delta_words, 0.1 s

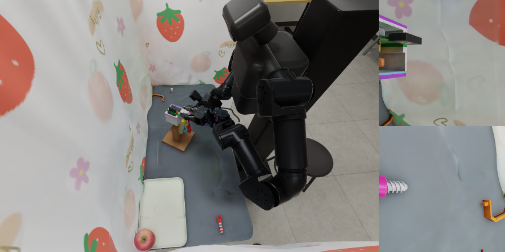R 5 935 745, -64 72 28, 41 0 91, 45. L -24 689 555, -86 25 44, 45 0 89, 34. Camera 956, 0 83 56, 100 0 0

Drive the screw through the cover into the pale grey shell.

R close 45 L right 0 tipaway 0 close 34
